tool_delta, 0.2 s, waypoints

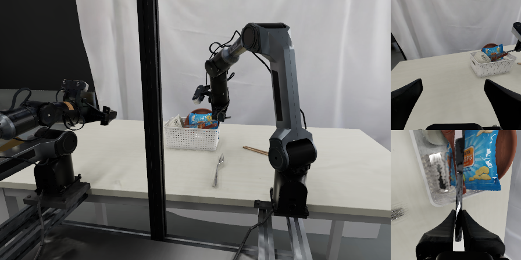R 97 281 1008, 13 90 43, 32 -44 84, 10. L -304 219 853, 32 22 92, 93 9 -34, 100. Camera 413, 0 31 95, 100 0 0

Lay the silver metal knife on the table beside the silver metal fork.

R496499499500500501490 L500500500
